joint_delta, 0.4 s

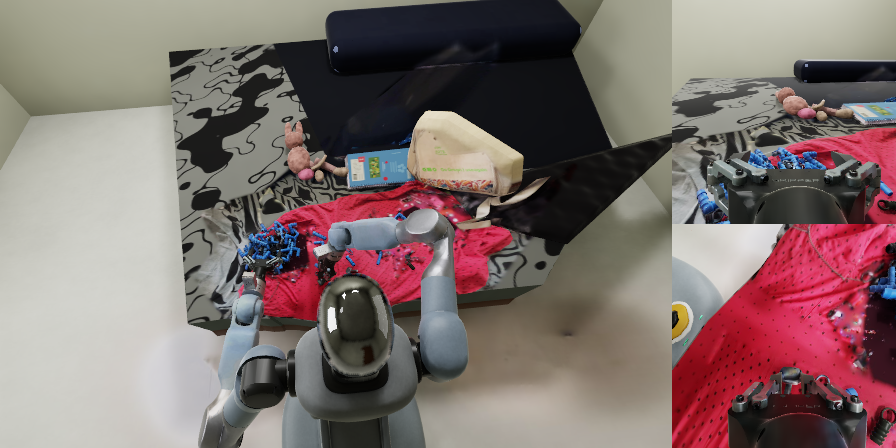R joints 33 79 -97 77 50 -15 -42, 438 73 18, -15 31 -94, 91 42 0, 24. L joints 74 -61 -31 -114 -30 21 -2, 545 271 157, 95 -15 -26, -16 -99 1, 103. Camera -170 37 1365, 55 -3 -84, -9 -100 -2

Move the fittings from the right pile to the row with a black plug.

R472494526489469492491476 L500502501500498499498500
